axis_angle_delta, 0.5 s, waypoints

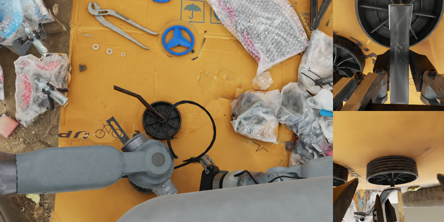R 198 -9 52, 22 72 -66, -95 30 1, 101. L 264 93 69, 19 11 -97, -50 87 0, 22. Camera 98 38 1170, 25 -3 -97, -12 -99 0

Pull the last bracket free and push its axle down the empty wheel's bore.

right position: 0.0 0.0 0.0; gripper: 10.1
left position: 0.0 0.2 -1.3; rotation: 0.24 0.50 0.83 0.1; gripper: 0.0
